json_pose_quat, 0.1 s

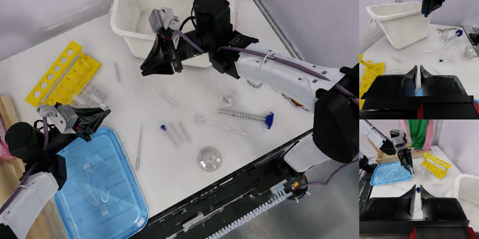R 400 -63 211, 21 97 -11, 97 -21 -6, 11. L 386 89 117, 23 -97 -9, -97 -24 2, 10. Camera 141 -27 741, 19 -9 -98, -47 -88 -1
{"right": {"position": [0.400, -0.063, 0.211], "rotation": [0.435, -0.594, -0.451, -0.504], "gripper": 0.011}, "left": {"position": [0.386, 0.089, 0.117], "rotation": [0.422, 0.585, -0.451, 0.525], "gripper": 0.010}}

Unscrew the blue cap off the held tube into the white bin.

{"right": {"position": [0.434, -0.087, 0.219], "rotation": [0.392, -0.619, -0.429, -0.528], "gripper": 0.000}, "left": {"position": [0.409, 0.110, 0.116], "rotation": [0.376, 0.621, -0.401, 0.558], "gripper": 0.000}}
